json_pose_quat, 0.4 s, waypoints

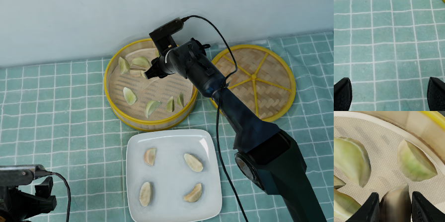R 569 -41 50, 45 19 -87, 40 -92 1, 26. L 264 268 173, 60 -7 -79, -11 -99 0, 64. Camera 149 8 773, 36 -5 -93, -14 -99 0
{"right": {"position": [0.569, -0.041, 0.050], "rotation": [0.047, -0.947, -0.197, -0.250], "gripper": 0.026}, "left": {"position": [0.264, 0.268, 0.173], "rotation": [0.018, 0.945, -0.053, 0.321], "gripper": 0.064}}

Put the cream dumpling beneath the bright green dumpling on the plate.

{"right": {"position": [0.571, -0.039, 0.054], "rotation": [0.049, -0.945, -0.195, -0.258], "gripper": 0.024}}
